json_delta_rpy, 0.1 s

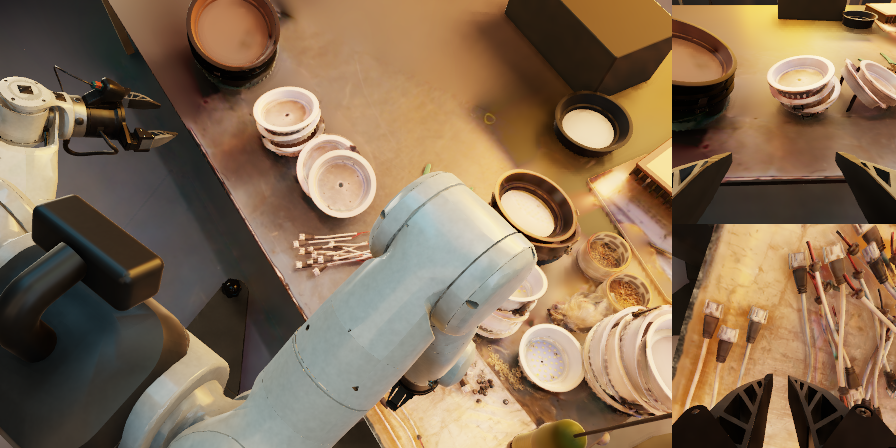R 265 -282 48, 0 0 -100, 100 -1 0, 11. L 359 394 168, 75 -33 -57, -40 -92 1, 80. Camera 30 -289 1019, 37 28 -89, 60 -80 0

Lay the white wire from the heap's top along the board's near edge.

{"right": {"position": {"x": 7.2, "y": 5.6, "z": -0.2}, "rotation": {"roll": -0.4, "pitch": -0.3, "yaw": 2.8}}}
